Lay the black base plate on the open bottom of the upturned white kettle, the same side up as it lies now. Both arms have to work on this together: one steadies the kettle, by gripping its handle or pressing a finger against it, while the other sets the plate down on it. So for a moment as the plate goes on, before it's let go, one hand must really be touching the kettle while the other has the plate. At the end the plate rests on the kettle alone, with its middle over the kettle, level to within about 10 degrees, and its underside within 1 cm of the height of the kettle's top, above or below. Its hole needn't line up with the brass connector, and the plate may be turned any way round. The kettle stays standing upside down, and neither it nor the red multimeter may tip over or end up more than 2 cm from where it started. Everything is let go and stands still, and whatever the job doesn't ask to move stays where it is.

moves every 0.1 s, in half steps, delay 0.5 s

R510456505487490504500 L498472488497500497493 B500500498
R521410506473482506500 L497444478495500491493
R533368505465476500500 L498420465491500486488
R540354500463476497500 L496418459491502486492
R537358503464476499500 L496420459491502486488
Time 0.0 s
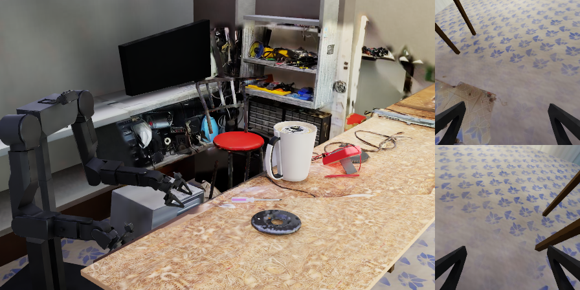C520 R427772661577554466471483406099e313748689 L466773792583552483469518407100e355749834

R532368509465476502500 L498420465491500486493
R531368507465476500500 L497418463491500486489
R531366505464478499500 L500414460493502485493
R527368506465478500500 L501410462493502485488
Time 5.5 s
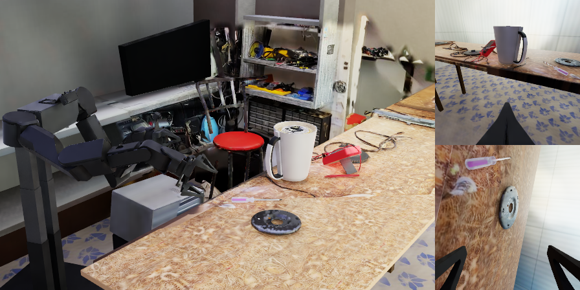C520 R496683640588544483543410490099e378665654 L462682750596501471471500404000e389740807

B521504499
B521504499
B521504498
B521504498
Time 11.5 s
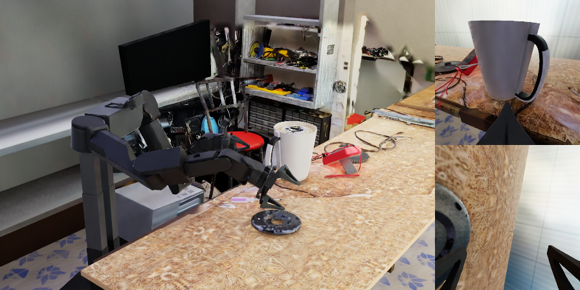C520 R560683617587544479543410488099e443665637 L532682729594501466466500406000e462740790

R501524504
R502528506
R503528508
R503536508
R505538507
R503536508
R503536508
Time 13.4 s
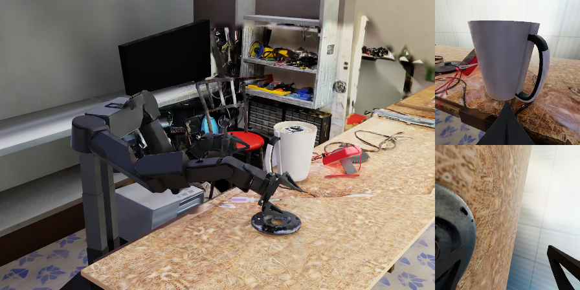C520 R562689617588542478541409490099e445668638 L532682729594501466466500406000e462740790

R499534504
R499534504
R498536507
R498538507
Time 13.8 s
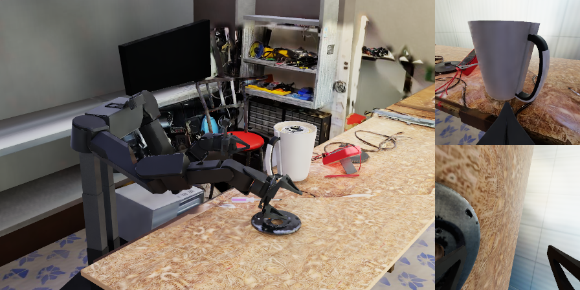C520 R563692617588543478541410489099e445669639 L532682729594501466466500406000e462740790

R498536507
R498534507
R498534507
R498534507
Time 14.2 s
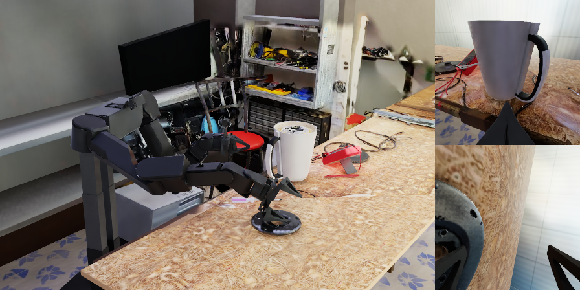C520 R563694617588543478541410490099e445670639 L532682729594501466466500406000e462740790

R498534507
R498534505
R500500500500500500500
hold
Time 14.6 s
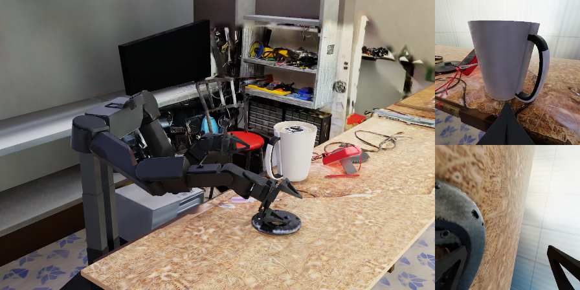C520 R563694617588542478540409490099e445670639 L532682729594501466466500406000e462740790

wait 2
R500506500501500504500
R500510500504498505500
R488514502504498505500
R477516506502500506500
R464518511502500506500
R454520508502500506500
R445518512503498508500
R437516515503498508500
R429516515503498508500
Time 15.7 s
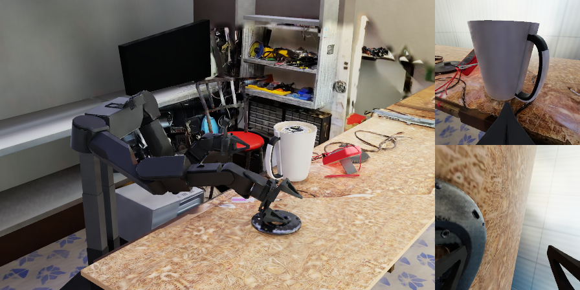C520 R562694618587544479542410490098e444670638 L532682729594501466466500406000e462740789

R422516520503498508500
R439516514502498506500
R438516516502496506500
R428516520502498510500
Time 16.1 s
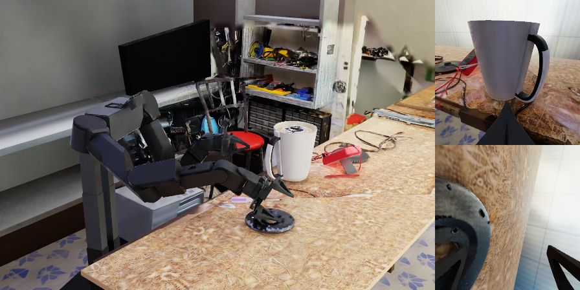C520 R555695621586547479546412489098e438675633 L532682729594501466466500406000e462740790

R439516514501498508500
R441516513501498508500
R437516514503498508500
R436516513501498508500
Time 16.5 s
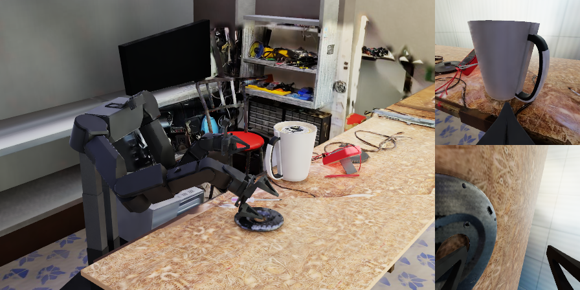C520 R543695624584550480549414487097e428681628 L532682729594501466466500406000e462740790

R460516506
R469514507
R466516506
R462516506
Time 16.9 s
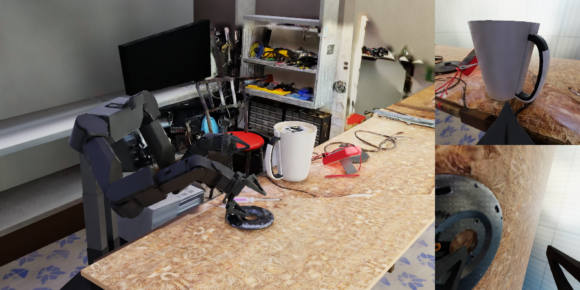C520 R532695628582554481553416486097e422684625 L532682729594501466466500406000e462740790

R467516503
R472514504
R474514503
R473516501
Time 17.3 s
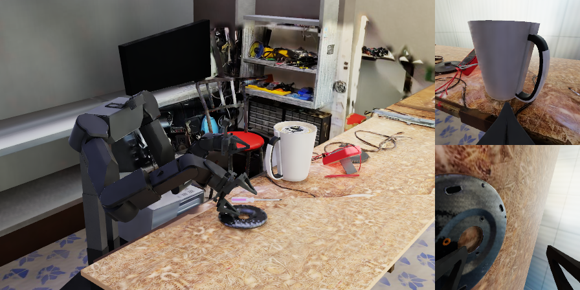C520 R526696630581556481554417486097e417687623 L532682729594501466466500406000e462740790

R473516501
R475516501
R480516499
R487516498
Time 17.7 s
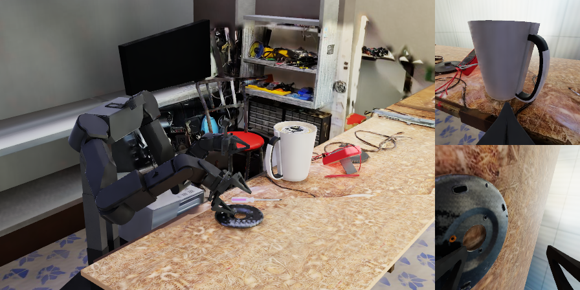C520 R522696631581556481554417486097e414689622 L532682729594501466466500406000e462740790

R489516498
R489516498
R489516498
R489516498
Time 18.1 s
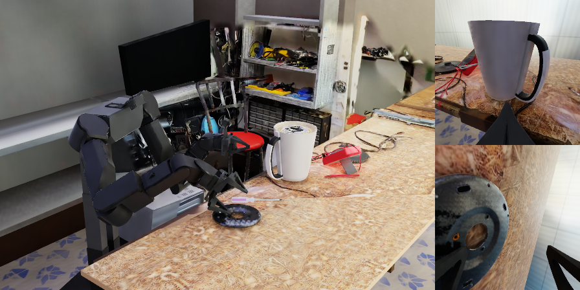C520 R519696632581556481554417486097e412690622 L532682729594501466466500406000e462740790

R489516498
R489516498
R496500495
R502486493
R520472491
R538460486
R551468488
R555482488
R541510489
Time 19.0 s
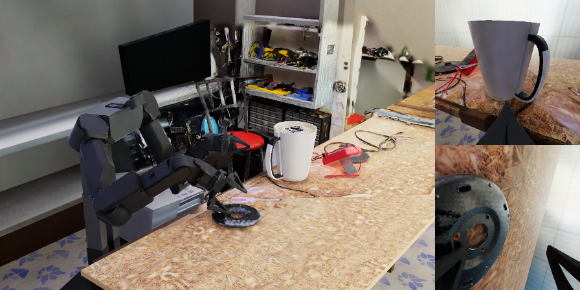C520 R518696632580557481555418487097e412690622 L532682729594501466466500406000e462740790

R529518492
R513518495
R506518498
R500518500
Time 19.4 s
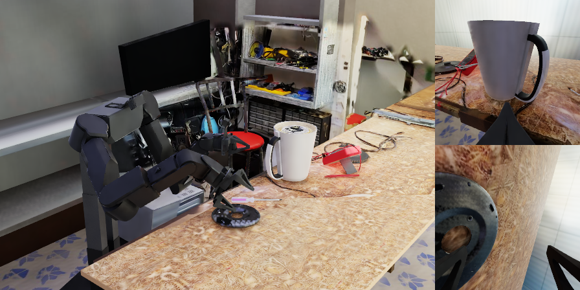C520 R525693630579558481556418487097e417686623 L532682729594501466466500406000e462740789

R494524502
R477524508
R462524512
R439524520
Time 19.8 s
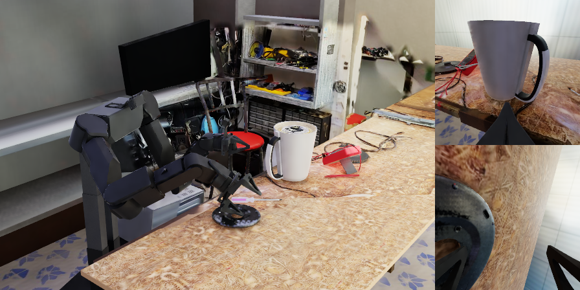C520 R530696628580557481556418486097e421685624 L532682729594501466466500406000e462740789

R423524522
R443524514
R444524516
R431524521500498506500
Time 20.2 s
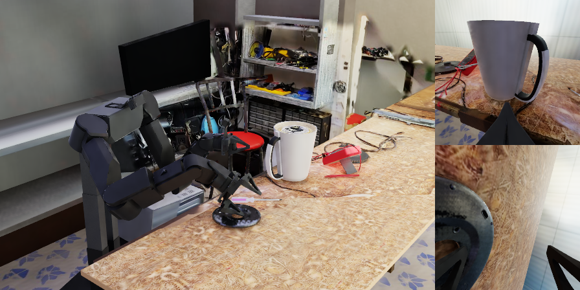C520 R529696629581555480554417486097e419686624 L532682729594501466466500406000e462740789

R442524515499498504500
R448522515
R446522515500498506500
R442524517498496507500
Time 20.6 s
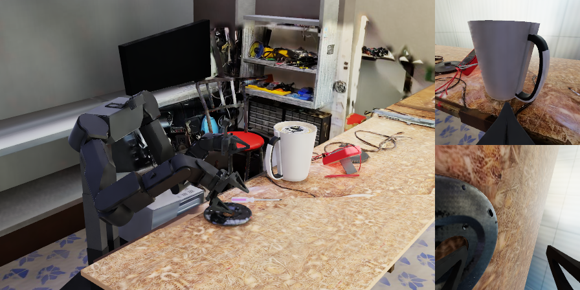C520 R519696633581555480553417486096e412691622 L533682729594501466466500406000e462740790

R461524510498498505500
R500500500500500500500 B500500500
R500500500500500500500
R505500496
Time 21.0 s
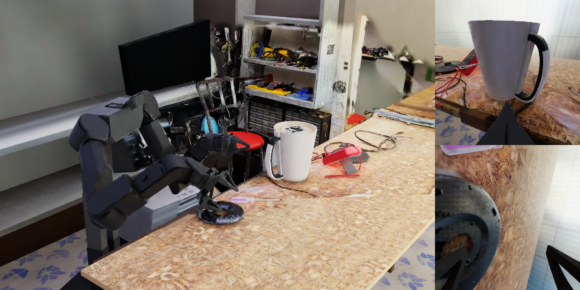C520 R510696636581555481553417485096e406694621 L533682729594501466466500406000e462740790

hold
hold
hold
R501506502501498504500
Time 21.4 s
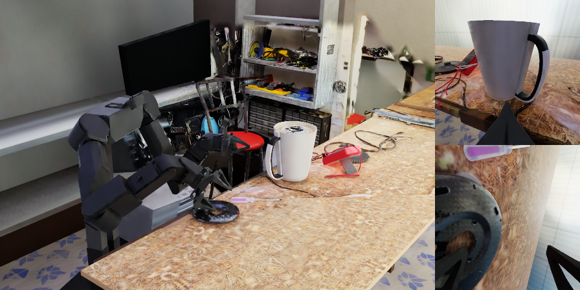C520 R507695637581555481553417486097e403695621 L533682729594501466466500406000e462740790

R501510502500496506500
R487512505498498505500
R472516510
R456516518
R442516521
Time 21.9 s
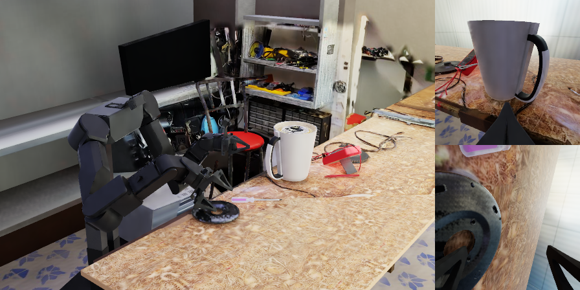C520 R507696636581555480553417485097e403695621 L532682729594501466466500406000e462740789

R440516522
R442516521
R442516521
R440516522
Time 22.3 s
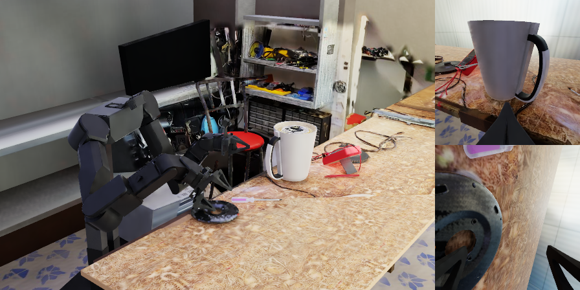C520 R505696637580556480554417485097e402695620 L533682729594501466466500406000e462740790

R459488515498496505500
R478462510498496505500
R467458508495498491500
R444462504492502477500
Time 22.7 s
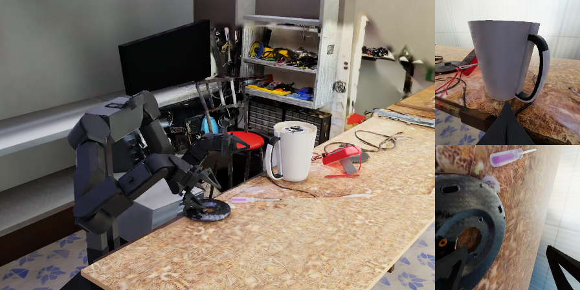C520 R496696641581556481554417484096e396695619 L533682729594501466466500406000e462740790

R418480509490502478500
R416486520490498478500
R419478523489498474500
R423484522489498476500
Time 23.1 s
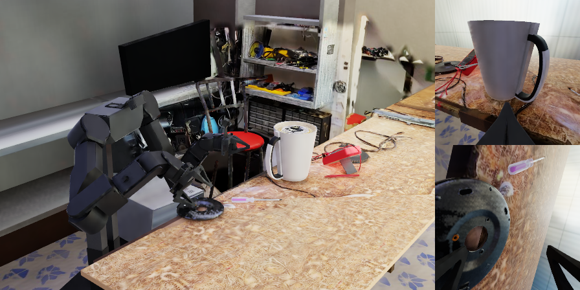C520 R489694644579559483557419485097e390694618 L533682729594501466466500406000e462740790

R432502523489496474500
R441516519490498474500
R451526524496498482500
R472518521496496482492
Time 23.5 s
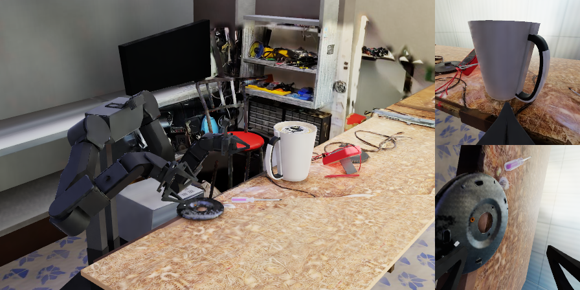C520 R477692645586547480545412486097e375695618 L533682729594501466466500406000e462740790

R486514514496496482492
R485522512500500489495
R488512509498500490500
R493502509498498488500
